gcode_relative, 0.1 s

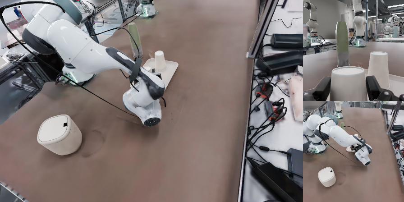R 451 80 90, -50 87 -6, 87 50 0, 57. Camera 841 -537 651, -36 56 -75, 90 41 -12

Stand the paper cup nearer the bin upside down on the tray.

G91 G1 X0.0 Y-0.2 Z-0.4 A0.0 B0.0 C0.0 S56.7
